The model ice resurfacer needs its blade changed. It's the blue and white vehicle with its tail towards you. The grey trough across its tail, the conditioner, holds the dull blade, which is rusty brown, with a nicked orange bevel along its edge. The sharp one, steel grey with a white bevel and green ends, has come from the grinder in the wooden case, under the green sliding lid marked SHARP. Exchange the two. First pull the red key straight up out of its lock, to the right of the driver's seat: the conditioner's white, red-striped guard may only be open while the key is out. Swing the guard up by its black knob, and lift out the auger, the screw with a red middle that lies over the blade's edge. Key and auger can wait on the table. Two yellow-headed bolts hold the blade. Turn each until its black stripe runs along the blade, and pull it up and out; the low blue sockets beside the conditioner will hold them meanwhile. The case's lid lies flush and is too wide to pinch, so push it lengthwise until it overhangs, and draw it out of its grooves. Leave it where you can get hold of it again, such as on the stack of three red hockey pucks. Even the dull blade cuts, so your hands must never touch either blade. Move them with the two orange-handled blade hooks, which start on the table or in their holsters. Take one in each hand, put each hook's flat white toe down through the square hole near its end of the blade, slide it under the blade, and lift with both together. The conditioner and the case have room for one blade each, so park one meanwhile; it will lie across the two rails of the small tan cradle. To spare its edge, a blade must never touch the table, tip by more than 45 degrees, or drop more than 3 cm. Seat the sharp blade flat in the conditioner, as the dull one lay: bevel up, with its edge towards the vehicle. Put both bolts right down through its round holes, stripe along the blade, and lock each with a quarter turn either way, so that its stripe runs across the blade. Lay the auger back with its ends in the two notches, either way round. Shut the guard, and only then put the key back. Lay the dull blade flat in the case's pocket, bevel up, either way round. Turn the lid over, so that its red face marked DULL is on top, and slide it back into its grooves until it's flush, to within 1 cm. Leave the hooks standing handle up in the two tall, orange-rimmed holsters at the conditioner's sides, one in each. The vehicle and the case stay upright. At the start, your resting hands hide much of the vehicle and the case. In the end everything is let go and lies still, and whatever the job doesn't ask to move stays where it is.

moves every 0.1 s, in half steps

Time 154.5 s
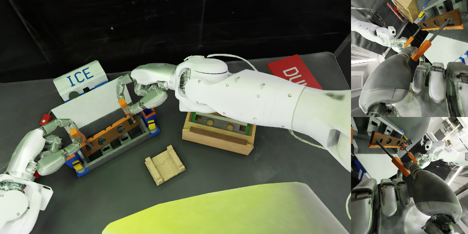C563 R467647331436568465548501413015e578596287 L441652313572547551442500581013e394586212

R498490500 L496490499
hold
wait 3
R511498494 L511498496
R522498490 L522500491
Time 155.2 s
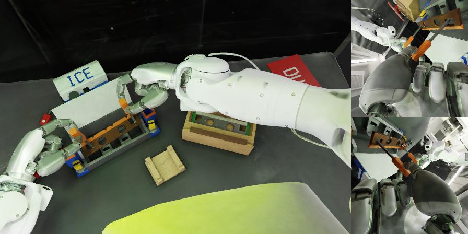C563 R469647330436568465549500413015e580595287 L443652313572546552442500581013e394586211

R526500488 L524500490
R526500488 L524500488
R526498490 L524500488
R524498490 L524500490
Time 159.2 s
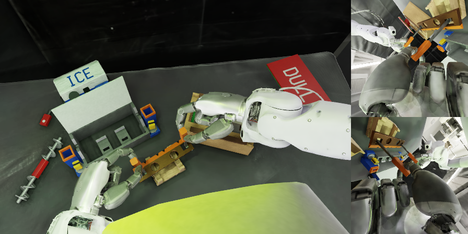C563 R504653314435568466547501412015e613592274 L478658297573546550444500583013e396600215

R505502495 L505502497
R505502495 L504502499
R505500495500502500490 L507502497
R503500496 L504500499e500514488
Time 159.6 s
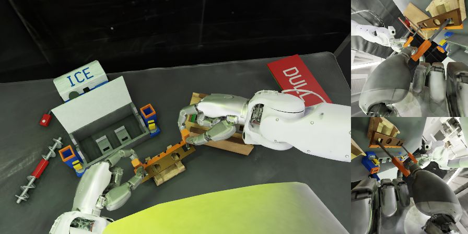C563 R505653313435568466546500411015e614592273 L478658297573546550444500583013e397600215

Le500512486
L499504496
hold
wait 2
R498506500 L500504502498500502490
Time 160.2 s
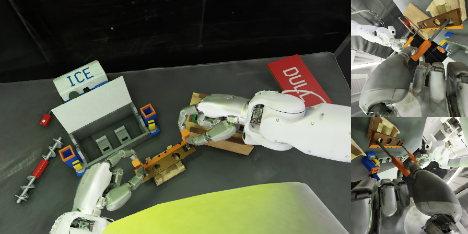C563 R505653313435568467546501411015e614592273 L479658296573546550444500583013e397601213

R496512499 L500508502497500504490
R500516502498500502490 L502508502497500506490
R505516505497500506490 L504506503497500506490
R505514505497500506490 L506504503497500506490e503512494
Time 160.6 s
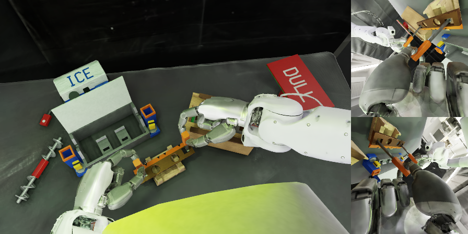C563 R505656313433566465546500411015e613594274 L479660297571550549444500583013e397601214

R505512505497500506490 L506506503497500506490e503514492
R505510505497500506490 L504510501495500505490
R503510505497500504490 L506506503
R503510505497500504490 L504502503497500504490
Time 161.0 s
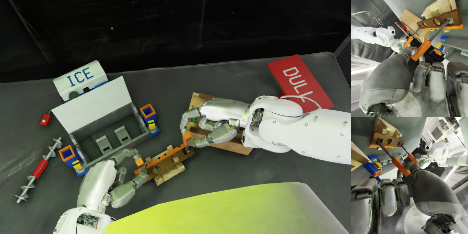C563 R506659313431563464547500412015e612596274 L480661297569554547444500583013e397603214

R503508505 L504504501
R503508505497500504490 L504504503499500504490
R502506502 L502502502e501510492
R502506502 L502502500498500502490e502512490
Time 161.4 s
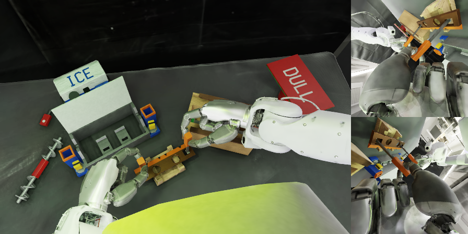C563 R507660314430561462547500412015e612597274 L480662298568556547444499583013e398604214

R501506504499502504490 L502506498
R502504502 L502502500500500502490
R502504500 L502504500
R502506502 L500506500
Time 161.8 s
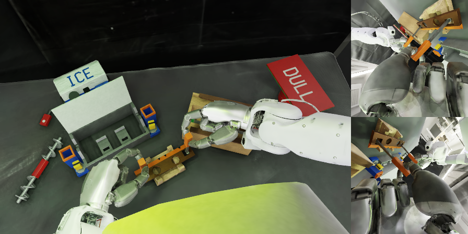C563 R507661314429559463546500411015e612598274 L481662298567557547443499582013e398605214

R502506502 L500506502
R500506502 L500506500
R500506502 L500504500e502512488
R500506502 L500506500e502514488
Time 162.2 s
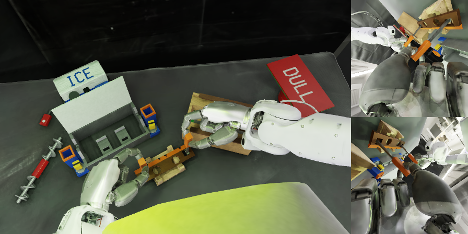C563 R507663314429559463546500411015e611599274 L481663298567557547444499583013e398607213

R500506502 L500510498
R500506502 L502506500
R502504500
hold
